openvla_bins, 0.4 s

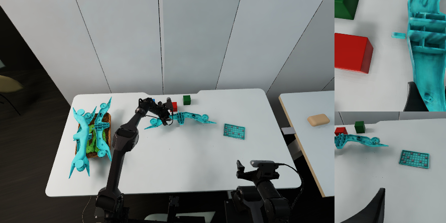R 364 226 831, -1 -40 91, 100 2 1, 100. L 10 34 1203, 54 35 76, 22 81 -54, 33. Camera 1095, -2 -56 -83

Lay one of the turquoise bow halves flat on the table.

128 128 128 128 128 128 255 143 136 135 128 137 138 0
